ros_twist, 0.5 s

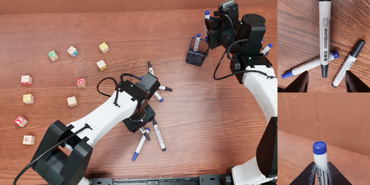R 513 -199 245, 87 35 -36, 37 -93 0, 13. L 212 43 79, -13 -11 -99, 53 -85 3, 41. Camera 29 32 896, 35 2 -94, -3 -100 -3

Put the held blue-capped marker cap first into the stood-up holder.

right_twist: {linear: {x: 0.000, y: 0.000, z: 0.000}, angular: {x: 0.00, y: 0.00, z: 0.00}}
right_gripper: {position: 0.010}
left_twist: {linear: {x: 0.000, y: 0.000, z: -0.003}, angular: {x: 0.01, y: 0.00, z: 0.00}}
left_gripper: {position: 0.041}
